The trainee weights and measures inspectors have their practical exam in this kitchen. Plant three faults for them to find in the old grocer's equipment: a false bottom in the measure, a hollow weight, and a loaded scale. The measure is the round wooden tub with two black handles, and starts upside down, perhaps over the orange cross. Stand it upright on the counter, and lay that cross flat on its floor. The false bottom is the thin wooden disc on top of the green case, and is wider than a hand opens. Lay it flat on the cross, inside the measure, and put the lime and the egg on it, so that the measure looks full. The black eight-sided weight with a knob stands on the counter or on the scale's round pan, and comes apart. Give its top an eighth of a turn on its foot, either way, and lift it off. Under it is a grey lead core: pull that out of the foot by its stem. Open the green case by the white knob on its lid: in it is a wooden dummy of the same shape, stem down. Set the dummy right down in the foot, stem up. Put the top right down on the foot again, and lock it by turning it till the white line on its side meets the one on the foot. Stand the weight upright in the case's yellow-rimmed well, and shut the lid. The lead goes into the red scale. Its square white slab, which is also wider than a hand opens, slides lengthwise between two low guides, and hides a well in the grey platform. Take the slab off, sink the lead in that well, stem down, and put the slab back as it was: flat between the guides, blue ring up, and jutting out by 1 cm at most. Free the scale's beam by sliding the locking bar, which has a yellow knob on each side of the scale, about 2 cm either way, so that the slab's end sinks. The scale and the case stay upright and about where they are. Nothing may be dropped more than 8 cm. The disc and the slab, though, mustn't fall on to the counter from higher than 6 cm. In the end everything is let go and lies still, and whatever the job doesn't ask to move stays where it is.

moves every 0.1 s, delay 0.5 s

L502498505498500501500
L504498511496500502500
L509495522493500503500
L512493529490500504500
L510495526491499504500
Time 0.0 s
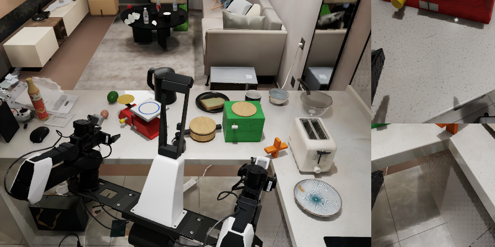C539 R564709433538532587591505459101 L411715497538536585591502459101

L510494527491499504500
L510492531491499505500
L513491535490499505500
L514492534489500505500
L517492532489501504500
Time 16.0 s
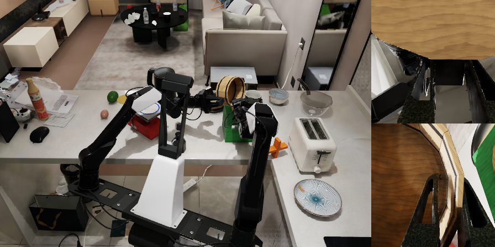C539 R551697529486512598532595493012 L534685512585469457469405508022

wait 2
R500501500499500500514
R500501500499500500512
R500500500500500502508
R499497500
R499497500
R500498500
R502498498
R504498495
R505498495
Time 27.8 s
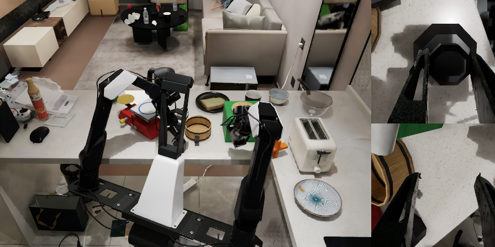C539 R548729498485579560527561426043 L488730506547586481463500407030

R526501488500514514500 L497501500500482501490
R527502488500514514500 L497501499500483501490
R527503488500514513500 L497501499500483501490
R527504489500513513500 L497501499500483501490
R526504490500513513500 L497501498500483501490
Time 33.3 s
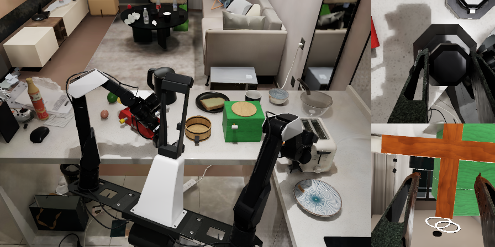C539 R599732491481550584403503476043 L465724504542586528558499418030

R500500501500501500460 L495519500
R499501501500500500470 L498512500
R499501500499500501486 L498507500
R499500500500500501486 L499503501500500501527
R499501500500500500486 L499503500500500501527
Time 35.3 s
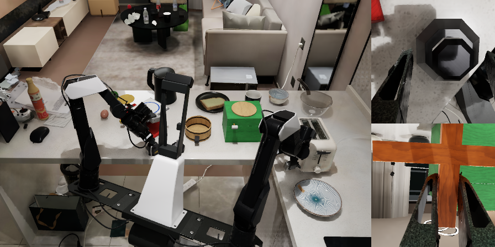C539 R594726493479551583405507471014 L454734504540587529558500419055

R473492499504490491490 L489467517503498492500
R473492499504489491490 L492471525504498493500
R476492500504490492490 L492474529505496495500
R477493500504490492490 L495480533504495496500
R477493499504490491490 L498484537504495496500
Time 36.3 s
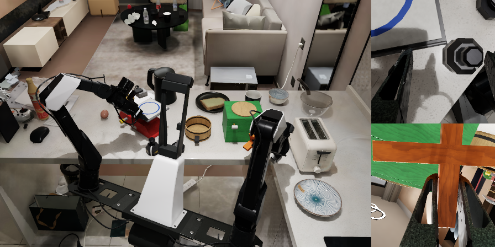C539 R568722492465551579427537443014 L447707517553577535560495420055

R476493501505487489490 L494490539502492497500
R482492502504491493490 L494493529501494498500
R482492502504490492490 L495495519501496499500
R479493502505487489490 L496495515500496499500
R475491503506484488490 L498497509
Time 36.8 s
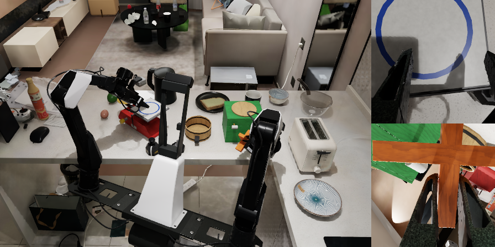C539 R557722490458553574445550433014 L447703535554572544567495426055

R476492503505484488490 L499499504
R477492504505485488490
R477492505506485488490
R478493506506485488490
R479494506505486488490
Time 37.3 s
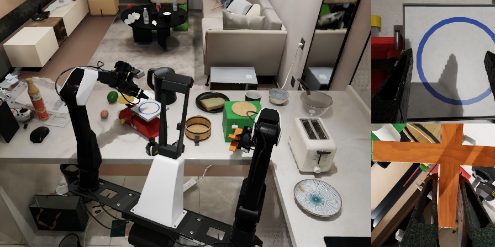C539 R546721491452557567472562427014 L445700545552570549573494432055

R480496507504486488490
R480496507504485488490
R482497508505485488490
R482497509505485488490
R483499510504486487490
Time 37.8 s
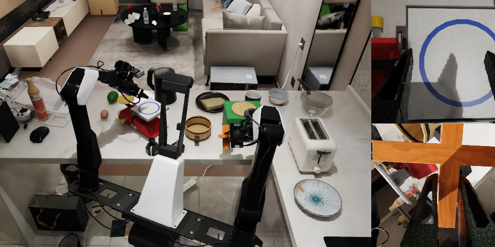C539 R535719492449563558507571430014 L445700545552570549573494432055

R484499511504486487490
R484499512505486488490
R485500513505486488490
R486501513504486487490
R486501514504487487490
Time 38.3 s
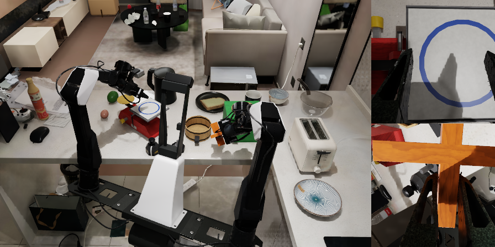C539 R527719495451571550541569441014 L445700545552570549573494432055

R487502516505487487490
R488503517505486487490
R489504518505487487490
R489504519505487487490
R490505520505487487490
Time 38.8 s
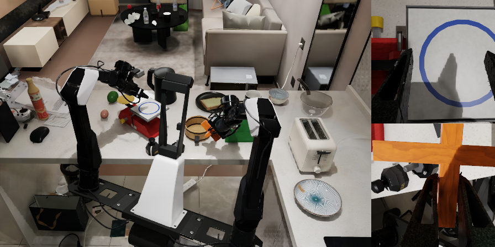C539 R520719500457579544570560460014 L445700545552570549573494432055

R491506521505487487490
R492508522505488486490
R492508524505488486490
R492509526505487487490
R493510526505488487490
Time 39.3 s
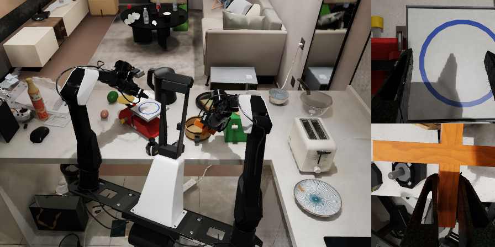C539 R515721508467584542589542486014 L445700545552570549573494432055

R496508517503494492490
R496507514503495494490
R499505515503494493490
R499502517504495494490
R499503514503496495490
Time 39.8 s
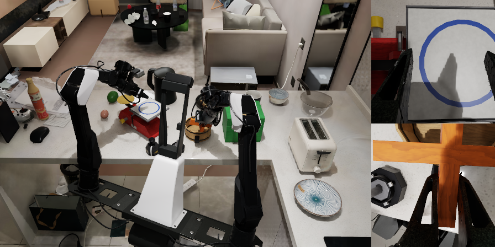C539 R513724519479587544598518511014 L445700545552570549573494432055

R500504509501497496490
R500503508501498497490
R500501509502498497490
R500501509502497497490
R501501509502497497490
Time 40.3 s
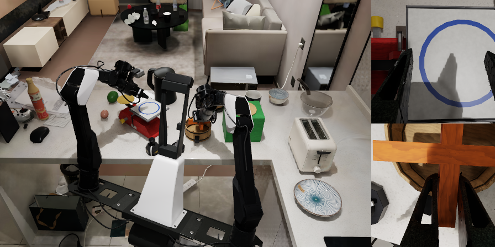C539 R511727526484587546598507521014 L445700545552570549573494432055

R501501507502498498490
R502500505
R502498503
R502497503
R502497503
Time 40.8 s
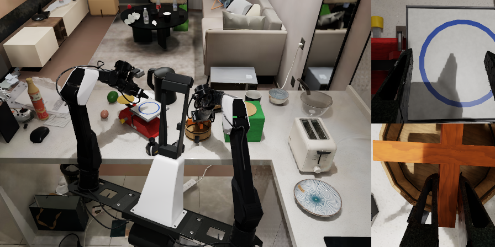C539 R511729529486587547596501526014 L445700545552570549573494432055

R502497503
R502497502
R501498501
hold
hold
hold
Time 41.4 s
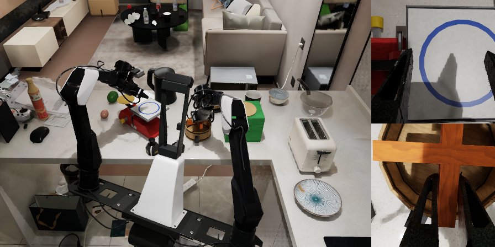C539 R511729529486587547596501527014 L445700545552570549573494432055

hold
R501506500 L499504501
R502511501 L497507502
R501522500 L494517505
R500529500 L490526507
R500533497 L491529505
R500534497 L493527503
R499526497 L497520501
R499518498 L499515500
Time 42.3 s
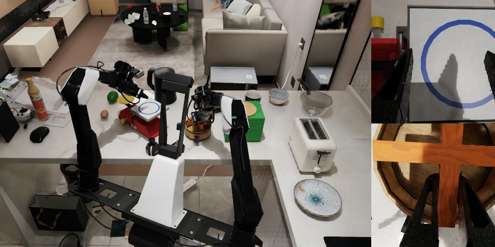C539 R511732531487586549596500527014 L444702546553569549573493432055

R499509498 L500507500
R499503500 L500503499
R499500500500500500514 L504501496
R499500500500500500514 L508500492
R499499500500500500511 L513500488
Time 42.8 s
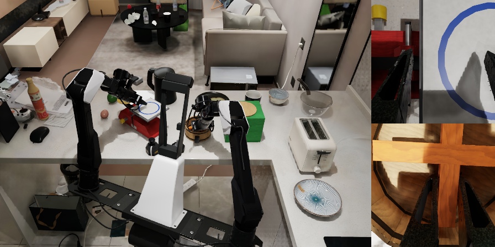C539 R511745530487587548596500527014 L441713548552570549573493432055

L516500484
L518500483
L518501482
R500495499 L516500483
R500488500 L514500485
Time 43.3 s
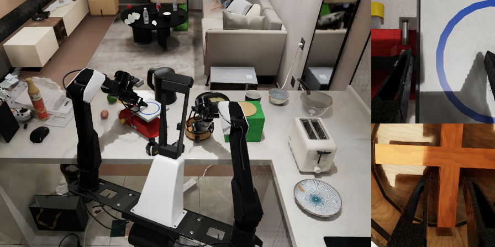C539 R511746530487587548596500527026 L443714547551570550574494433056

R501475501 L509500490
R501463502 L504500494
R500467503 L501500497
R506467504504503500505 L500497498
R513467504505505499505 L500494498
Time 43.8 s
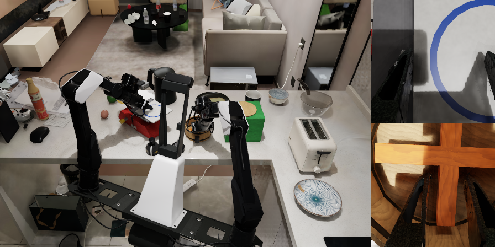C539 R512745530487587547596500527026 L450714540551571549574494433056

R515466504505505500500 L500492499
R525459507509507500506 L497482503
R536457507511509500505 L494473507
R539463506511508500509 L489473512
R538468504510507501507 L486479514
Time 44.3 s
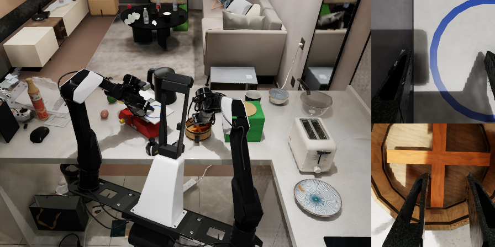C539 R514731531490586550597498524030 L451714539551571548574494433056

R534474502508506501500 L484485513
R535478502508505501506 L488489510
R536479503509505502506 L492493508
R537481502508505502500 L494495505
R537482502507504502507 L496497503
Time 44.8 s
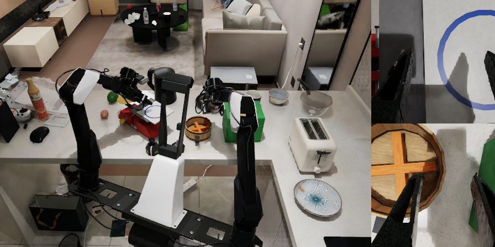C539 R528715534496578563599495512041 L448705542552571547572492431056

R537484504507503502507 L498499501
R536486504506503501500
R524491502504502500500
R518493502503501500505
R517494503503500501505
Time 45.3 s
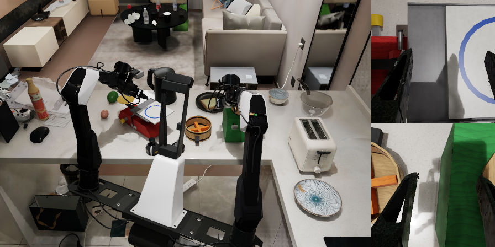C539 R544706536498569572600498504049 L444701545552570549573493432056

R518494504
R517494504502501500500
R512495503
R510499501501500500500
R505500501
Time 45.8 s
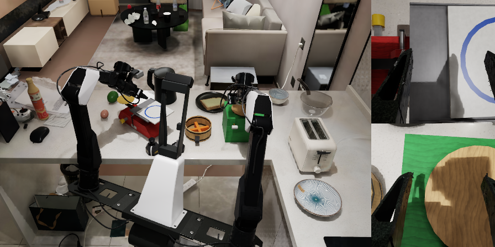C539 R556702537499564577600500502056 L444701545552570549573493432056

R505500501
R506499502
R508499503501500500500
R507500503
R504501501
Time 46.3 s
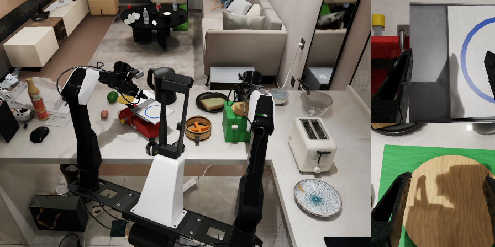C539 R562699538499562579600500501057 L444701545552570549573493432056

R502501501
hold
hold
hold
R499505505
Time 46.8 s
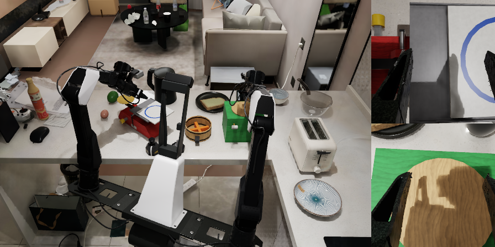C539 R565698539500561579600500501057 L444701545552570549573493432056

R500509511
R499517521
R499524528499499500500
R498525526
R497530520
R498531517
R499526511
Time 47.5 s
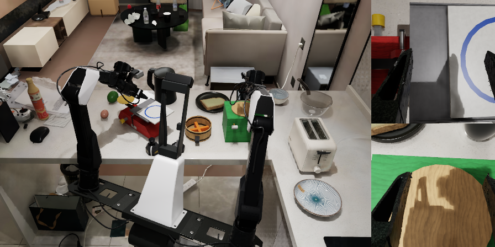C539 R565700543500560580600500501057 L444701545552570549573493432056

R499520505
R499511501
R500504500
R500502494
R500501489
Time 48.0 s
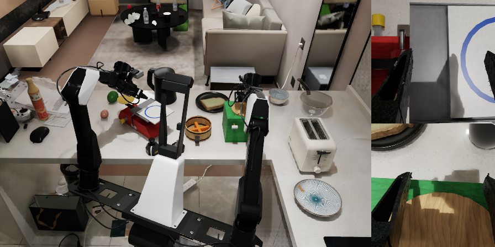C539 R564711553499561579600500502057 L444701545552570549573493432056

R500502483
R500501480
R501502478
R501502477
R501503477
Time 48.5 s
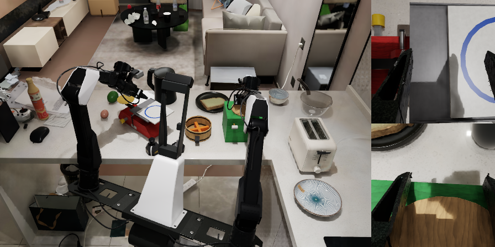C539 R564713552499560580600500502057 L444701545552570549573493432056

R500504477
R500505479
R500505481
R500506488
R500506493
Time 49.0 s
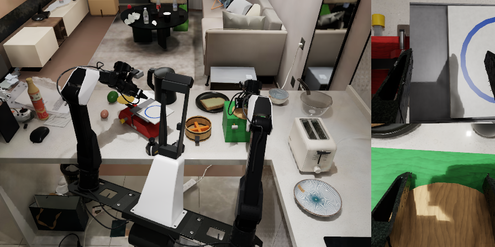C539 R564712544499559581600500502057 L444701545552570549573493432056

R500500497
R500494498
R501485494499496495500
R502477491501493490500
R504476485502492487500
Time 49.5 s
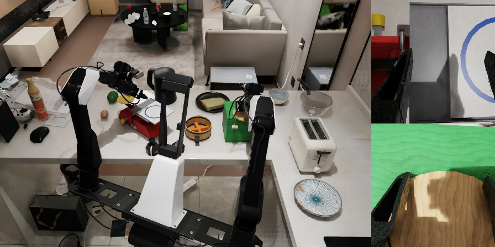C539 R564712538499559581600500502057 L444701545552570549573493432056

R504478481503491485500
R503484478502490485500
R503486477503490485500
R503487476503490485500
R502488475503490486500
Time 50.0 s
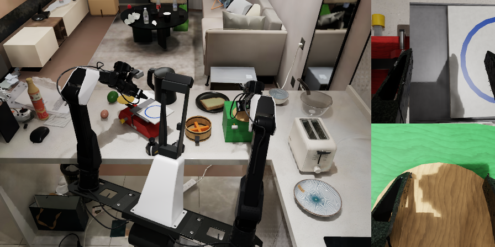C539 R565707535499561579599487511057 L444701545552570549573493432056

R501489476503489486495
R501490476503489485495
R501493477503490485500
R500494478504490485500
R499496480503489486500
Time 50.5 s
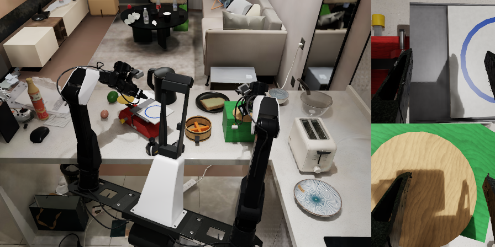C539 R566703524500559581587461529057 L444701545552570549573493432056

R499498481502489486500
R500500484502490485500
R500502486502490485500
R499503489502490485494
R499504490502490485494
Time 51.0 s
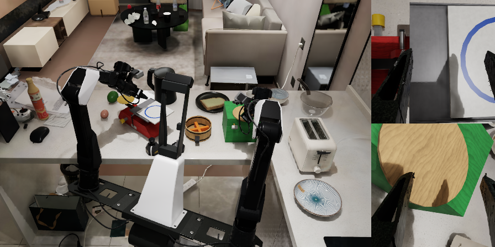C539 R566701514498556583565438544053 L444701545552570549573493432056

R499506493501490484500
R500507495501491485500
R499504498501495491500
R500505499500496492500
R500506501500494490500
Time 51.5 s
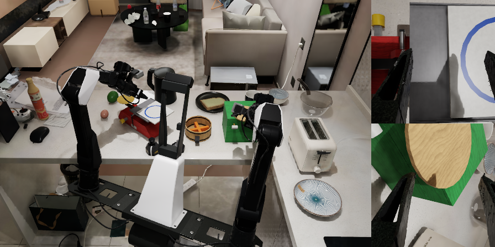C539 R565703508497554584535422552048 L444701545552570549573493432056

R500507501500495490500
R499508501500496491500
R498507502499495492500
R499505501499497496500
R499503501
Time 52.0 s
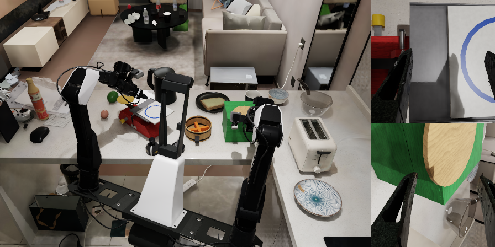C539 R566705507498553584511416553047 L444701545552570549573493432056

hold
hold
hold
hold
hold
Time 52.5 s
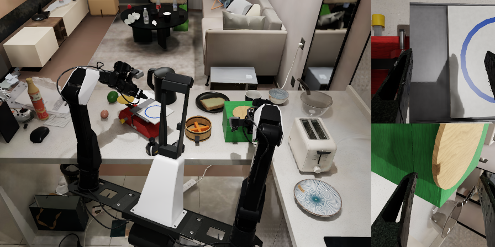C539 R566708507499554584499416554047 L444701545552570549573493432056

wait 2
R500504505
R499509509
R498514518500500500500
R497515526
R497508523500500500494
R498501517500500500494
R500489509500500500487
R500481504500500500490
R500476504501500500483
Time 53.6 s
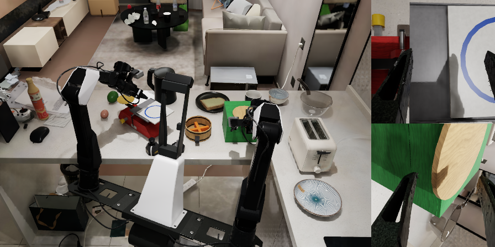C539 R565711513499553585499415553047 L444701545552570549573493432056

R500472505502500500487
R500476506501500500485
R500480506501500500490
R500488504501500500495
R500494501
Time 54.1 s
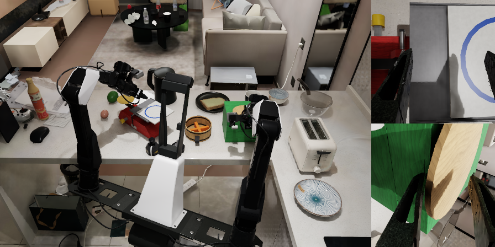C539 R564708518499555584499416554028 L444701545552570549573493432056

R500498500500500501486
R500498500500500501486
R501499499500500500494
R501501498500500500495
R500501498499500500495
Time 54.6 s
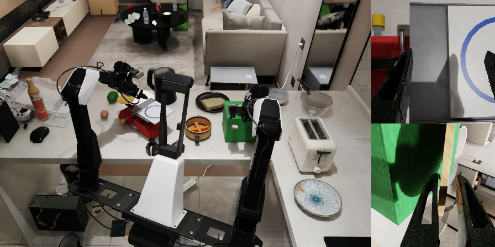C539 R565701521499554584498416554013 L444701545552570549573493432056

R499495499 L494501502500498499500
R500489499 L488502505500496499500
R494486500501499500495 L475507508500492500500
R488483500502498500495 L467509509500490500500
R486483501503497500495 L467509508500490500500
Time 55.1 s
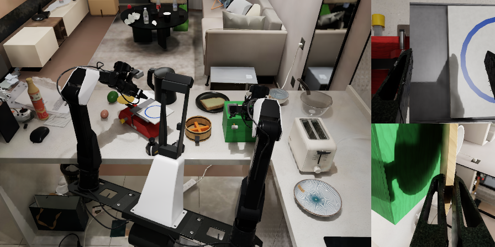C539 R565700521499553585499415553005 L444701545552570549573493432056

R479487501504496500495 L467510508500490500506
R472492501504495500495 L465512507501489501506
R465496501504493500495 L463514507501487502500
R477496501503496500495 L475510504500491501500
R476498502503496499495 L476511504501492501500
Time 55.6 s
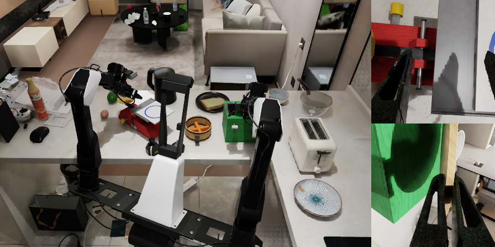C539 R560696520496554584498416554005 L432704549546570554581492441057

R471500504503496498495 L471515506501490501500
R463503505502494499495 L465519505500487502500
R474504504501496500495 L476515503500491501500
R475507505501497499495 L477516505500492501505
R472510507501497498495 L473518508500490501505
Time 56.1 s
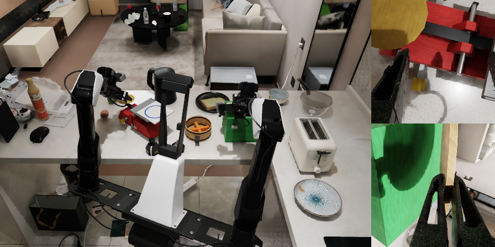C539 R549695520491552585493414551005 L419708552537569562589495454061

R465513508500495499495 L468524508500487502500
R475511505499497500495 L478518504499491502500
R477514506499497500495 L479518505499492501500
R476516509499498500495 L475519510500490501500
R472518510499497500495 L471526511499488501500
